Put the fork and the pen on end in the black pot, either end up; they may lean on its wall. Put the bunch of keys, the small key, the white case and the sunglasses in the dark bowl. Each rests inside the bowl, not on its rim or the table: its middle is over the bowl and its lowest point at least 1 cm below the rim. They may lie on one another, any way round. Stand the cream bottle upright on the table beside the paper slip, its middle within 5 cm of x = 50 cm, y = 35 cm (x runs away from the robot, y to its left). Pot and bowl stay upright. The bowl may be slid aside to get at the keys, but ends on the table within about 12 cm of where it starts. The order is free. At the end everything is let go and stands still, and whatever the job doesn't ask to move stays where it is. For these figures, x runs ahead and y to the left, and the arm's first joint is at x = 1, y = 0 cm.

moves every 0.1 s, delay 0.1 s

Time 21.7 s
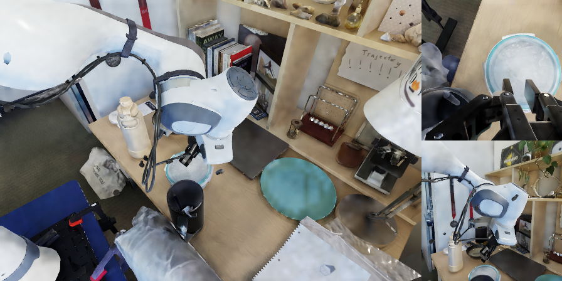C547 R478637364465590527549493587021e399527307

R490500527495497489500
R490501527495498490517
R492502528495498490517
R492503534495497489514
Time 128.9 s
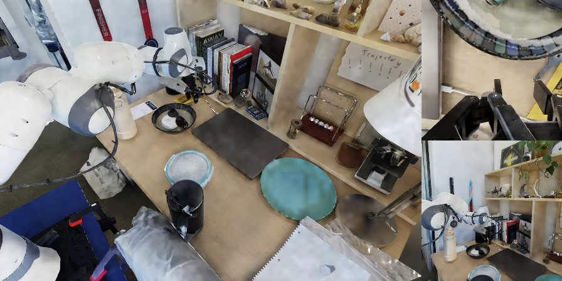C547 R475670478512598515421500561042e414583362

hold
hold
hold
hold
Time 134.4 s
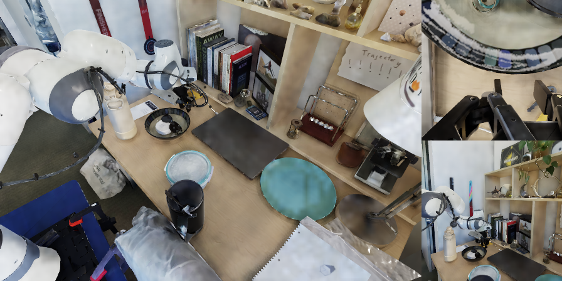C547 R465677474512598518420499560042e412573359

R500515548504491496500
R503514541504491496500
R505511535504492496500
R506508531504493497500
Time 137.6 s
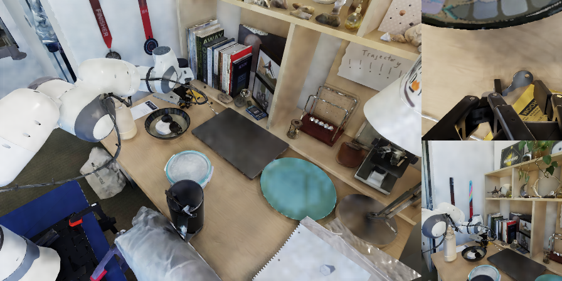C547 R463687490514596525413500549042e409594367

R504491504
R504491504
R504491504
R501491502501498500500
R498492499501495500500
R496493497500494500500
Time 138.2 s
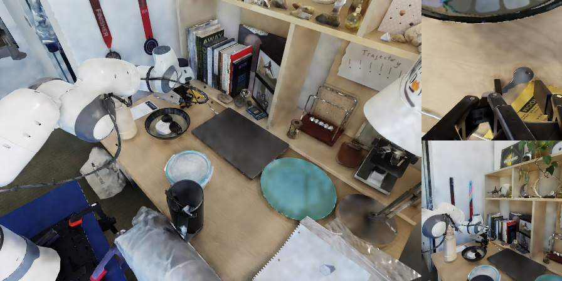C547 R463687491515596525413500548042e409594367

R495493494501493501500
R494492492501492501500
R495491491501492501500
R497489491501495501500
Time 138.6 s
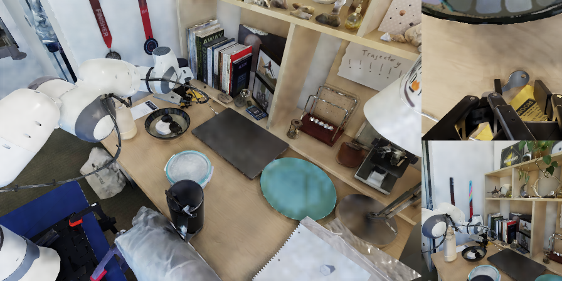C547 R462688491513596526409501542042e410593367

R497489492501497501500
R498489493
R498489494
R499489494
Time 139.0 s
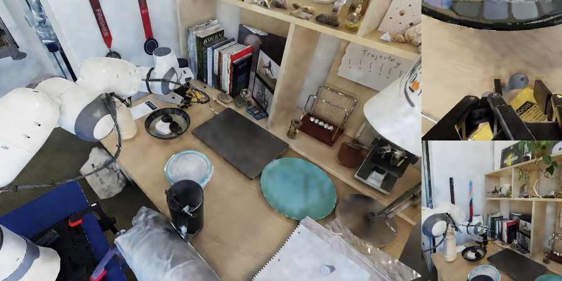C547 R461687490511596527408500539042e411591366

R500489495
R499492493
R497496493
R496499494
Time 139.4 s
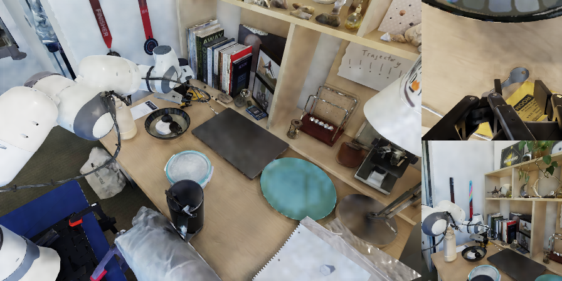C547 R462685490512595528408500539042e411590366

R496500494
R497499494
R497499495
R498498495
R498498495
R498498495
R498498495
R498498495
R498498495
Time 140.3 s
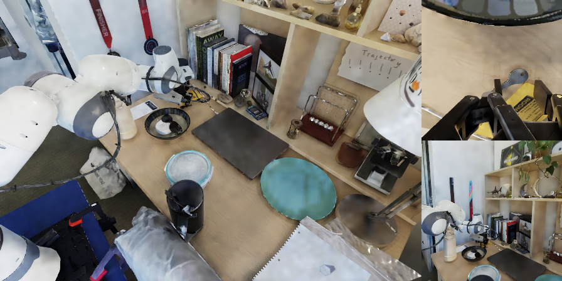C547 R461685490511595528408500539042e411589366

R498499496
R498499497
R498500498
hold
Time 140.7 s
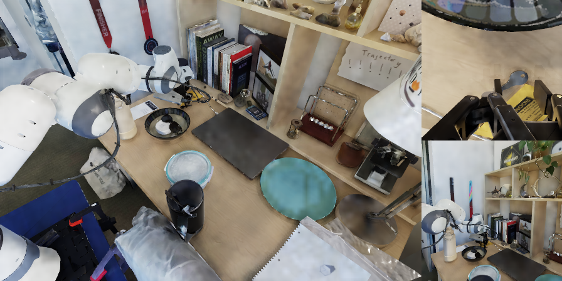C547 R461685489511596528408499539042e411588365

hold
hold
hold
hold
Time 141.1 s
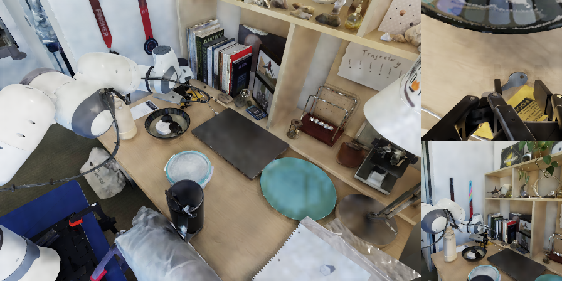C547 R461685488511596527408499539042e411587365

R499502502
R499503503
R499505503
R499507503
R499509503
R500511503
R500512504
R501513504
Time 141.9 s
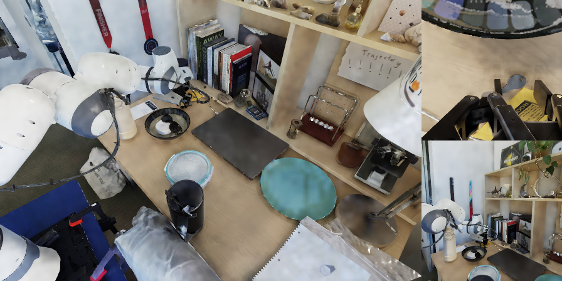C547 R460686488510596527408499539042e411587365

R501514505
R502514505
R502513506
R503513506
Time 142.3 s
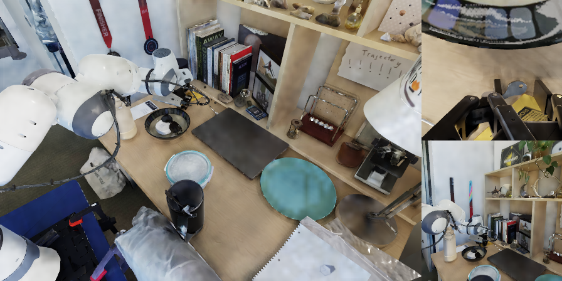C547 R460688488510596527408499539042e411588365

R503515506
R500500500500500500500
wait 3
R500501500
R500503500
R500503500500500500460
R500503500500500500460
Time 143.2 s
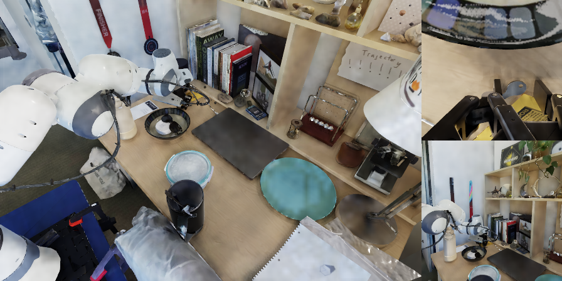C547 R460688488510596527408499538041e411588365

R500503500500500500461
R500504499500500500471
R499504499499500500479
R498507498499500501489
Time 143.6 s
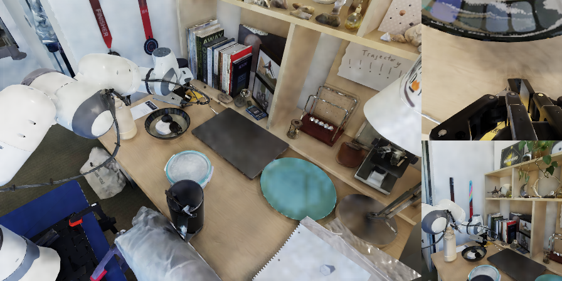C547 R460687488511595528408499538007e411588365

R499507499
R499506499
R499506499
R499506499
R499506499
R499506499
R499506499
R499506499
R499497499
R499487499
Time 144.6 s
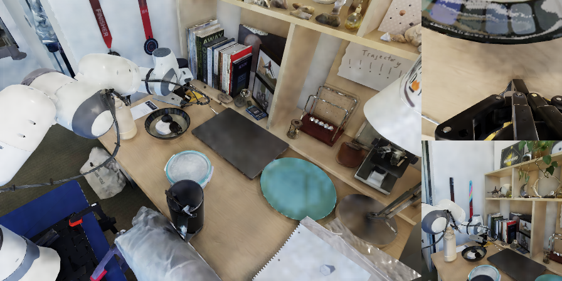C547 R460687488510596528408499538001e411587365

R499472499
R499456499
R499450499
R498450498
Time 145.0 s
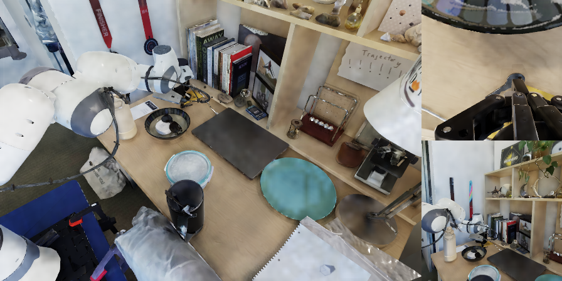C547 R461682488510595528408498539001e411586365

R497464496
R496477495
R497488495
R497492496
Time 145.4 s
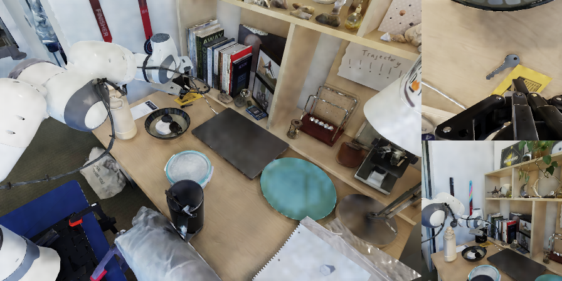C547 R460673488510596528408499538001e411581364

R498492497
R499490498
R499489498
R499489499
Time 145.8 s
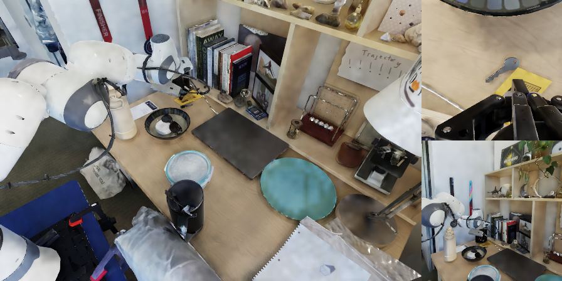C547 R460674488510596527408499538001e411580363

R499489499
R499489499
R499489499
R499489499
R499490498
R499492498
R499496498
R499499498
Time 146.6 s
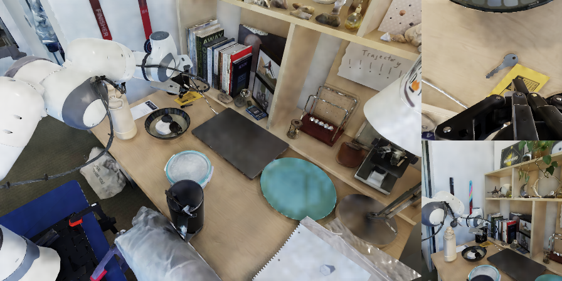C547 R460671488510596527408499538001e410579363

hold
hold
hold
hold
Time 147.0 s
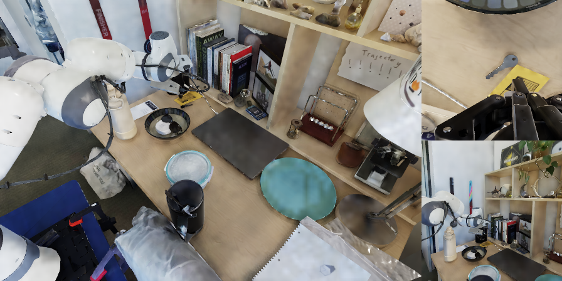C547 R460672488510596527408499538001e410578363

hold
R501502501500501500540
R501505502500502500540
R501508502500503500537
R502511503500504499528
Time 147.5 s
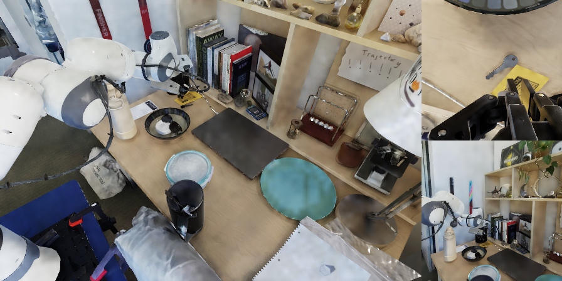C547 R460672488510596527408499538017e411578363

R503513504500505499520
R504515506500505499511
R505516507500506499500
R505515508500506498500
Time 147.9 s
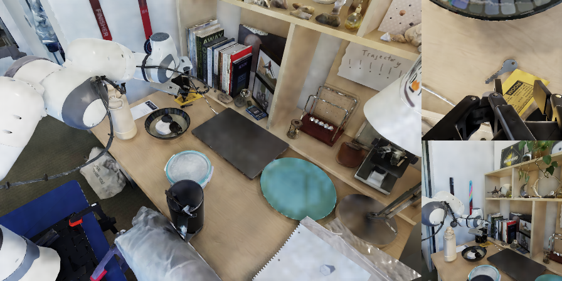C547 R459674487509596526408498540040e411579363

R506514510500506498500
R506514512500505497500
R507514513501505497500
R507515513501506497500
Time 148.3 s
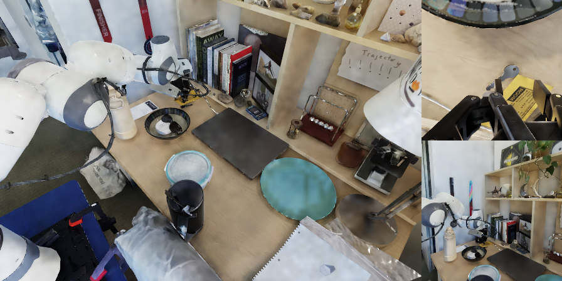C547 R459676486509596525409498542040e410580364

R507515513501506498500
R507515514501506497500
R507515514501505497500
R507515514500505497500
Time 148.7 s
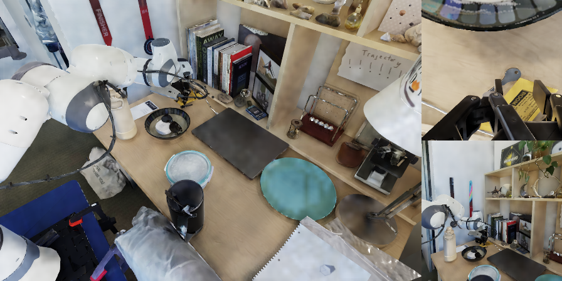C547 R460679487510596525411498545040e410583365

R506514513500505497500
R506514512501505497500
R506514512501504497500
R506514511501504497500
